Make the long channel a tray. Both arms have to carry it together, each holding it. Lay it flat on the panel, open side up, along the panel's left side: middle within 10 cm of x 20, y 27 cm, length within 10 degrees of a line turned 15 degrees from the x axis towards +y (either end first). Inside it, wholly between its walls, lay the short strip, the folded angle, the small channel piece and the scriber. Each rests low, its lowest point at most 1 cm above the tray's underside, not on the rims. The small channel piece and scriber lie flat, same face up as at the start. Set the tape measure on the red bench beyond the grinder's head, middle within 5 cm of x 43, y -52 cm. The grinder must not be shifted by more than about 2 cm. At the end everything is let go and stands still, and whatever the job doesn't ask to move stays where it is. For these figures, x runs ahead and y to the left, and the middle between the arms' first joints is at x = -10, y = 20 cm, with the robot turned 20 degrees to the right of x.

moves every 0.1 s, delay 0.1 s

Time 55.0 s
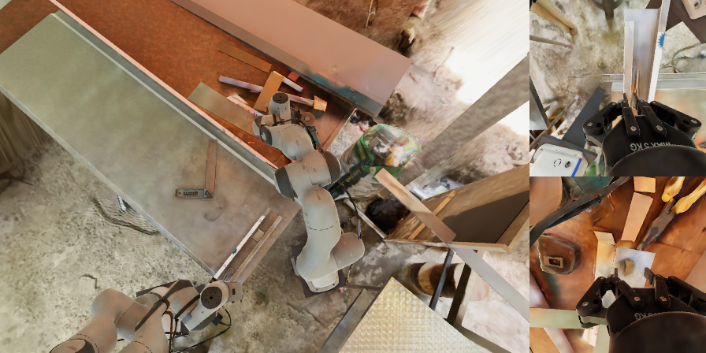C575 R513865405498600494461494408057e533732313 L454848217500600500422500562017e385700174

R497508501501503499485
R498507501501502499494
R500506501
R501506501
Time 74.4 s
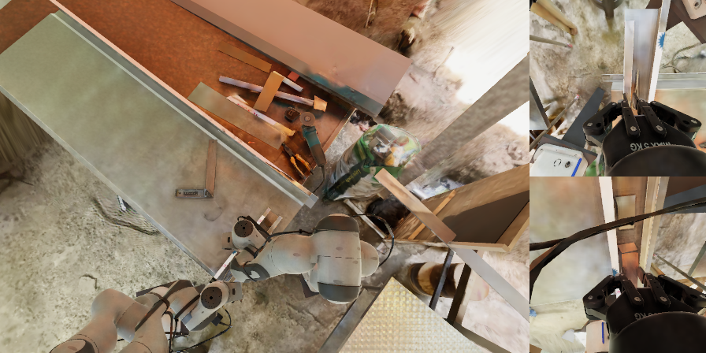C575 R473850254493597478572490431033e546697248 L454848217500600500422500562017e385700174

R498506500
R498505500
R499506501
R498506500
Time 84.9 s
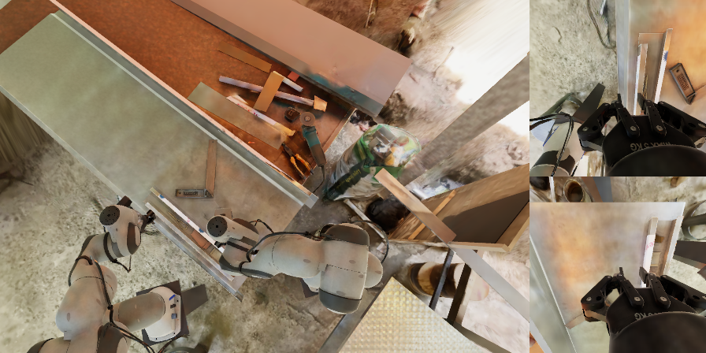C575 R459833273500600500436500423041e549696242 L369833283500600500563500577040e388697190

hold
hold
hold
hold
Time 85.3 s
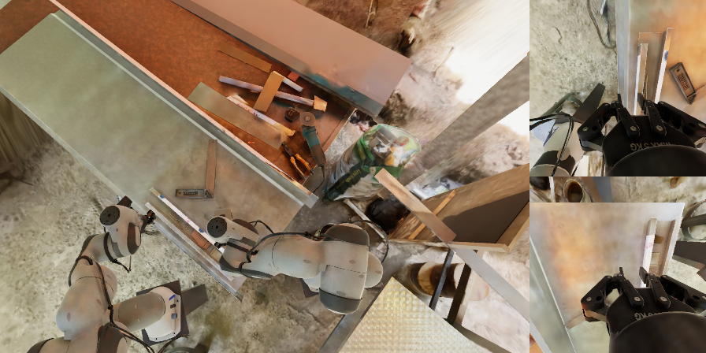C575 R459833273500600500436500423041e549696242 L369833283500600500564500577040e388697191

hold
hold
hold
hold
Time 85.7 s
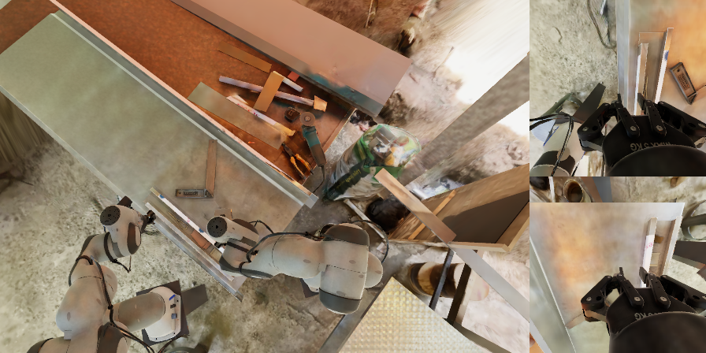C575 R459833273500600500436500423041e549696242 L369833283500600500564500577040e388697191

hold
hold
hold
hold
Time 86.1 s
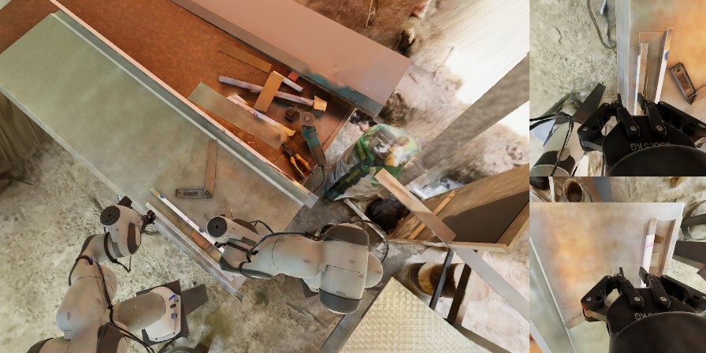C575 R459833273500600500436500423041e549696242 L369833283500600500564500577040e388697191

hold
hold
hold
hold
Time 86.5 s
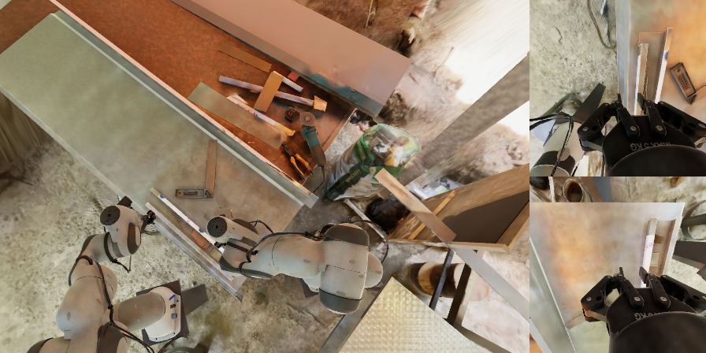C575 R459833273500600500436500423041e549696242 L369833283500600500563500577040e388697191

done
